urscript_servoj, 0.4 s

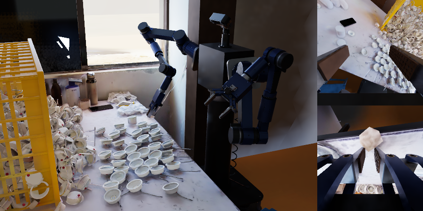R joints -36 23 -141 25 71 -70, 285 -365 19, 48 -5 -88, 12 99 0, 18. L joints -98 -81 -148 111 -132 156, 310 528 369, 76 0 -65, 34 -85 40, 75. Camera 933 1618 845, -32 -88 -34, -94 34 0
servoj([-0.6242, 0.4022, -2.4571, 0.4302, 1.2308, -1.2161]) # right
rq_move(194) # right
servoj([-1.7050, -1.4142, -2.5872, 1.9423, -2.2956, 2.7305]) # left
rq_move(1) # left

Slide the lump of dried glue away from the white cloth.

servoj([-0.6245, 0.4038, -2.4615, 0.4350, 1.2347, -1.2113]) # right
rq_move(196) # right
